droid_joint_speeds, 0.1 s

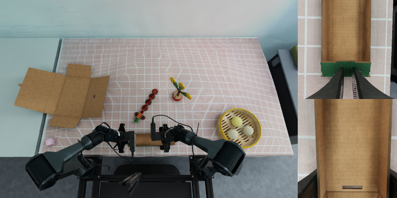R joints 48 88 -32 22 28 -60, 135 -86 13, -1 26 -97, 100 2 0, 69. L joints -45 76 -31 -27 35 65, 130 93 55, -1 -35 -94, -100 -1 1, 10. Camera 6 -21 1016, 35 0 -94, 0 -100 0

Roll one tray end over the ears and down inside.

[0.00, 0.00, 0.00, 0.00, 0.00, 0.00, 0.35, -0.15, 0.21, 0.01, -0.12, -0.25, 0.02, 0.92]
